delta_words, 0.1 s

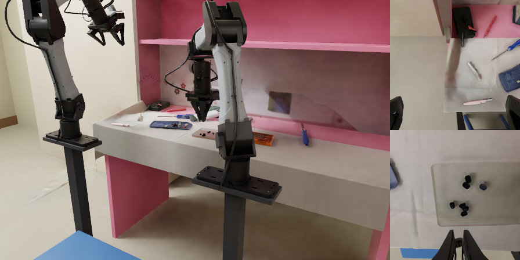R 26 306 1061, 1 100 -2, 89 -2 -45, 10. L -326 59 1281, 27 86 43, 86 -2 -50, 98. Camera 373, 0 31 95, 100 0 0

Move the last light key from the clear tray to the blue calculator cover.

R left 2 up 2 away 2 tipaway 1 ccw 1 close 10 L right 0 tipaway 0
